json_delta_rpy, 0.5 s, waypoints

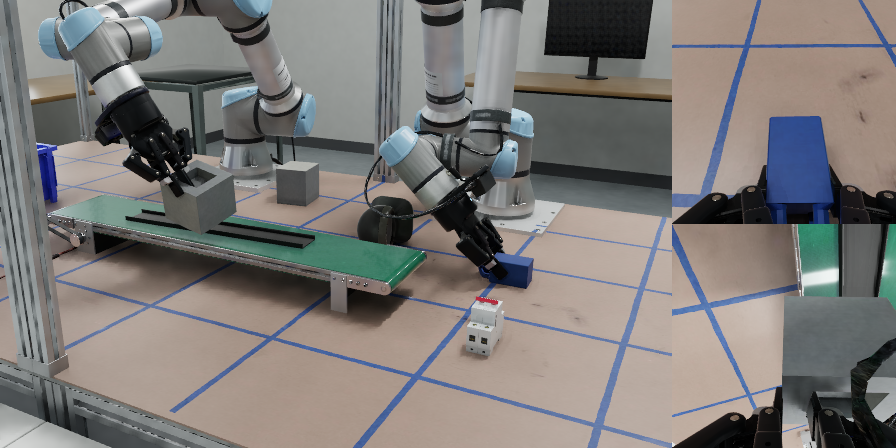R 699 2 190, -13 52 -85, -96 15 24, 22. L 394 486 24, -2 71 -70, 100 2 -1, 46. Camera 1584 780 505, -83 -45 -32, -48 88 0

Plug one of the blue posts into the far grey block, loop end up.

{"right": {"position": {"x": 69.0, "y": -2.1, "z": -79.6}, "rotation": {"roll": 8.8, "pitch": -15.0, "yaw": 6.2}, "grip": 0.00}, "left": {"position": {"x": -0.2, "y": -0.1, "z": -0.1}, "rotation": {"roll": -0.1, "pitch": 0.0, "yaw": -0.1}, "grip": 0.06}}
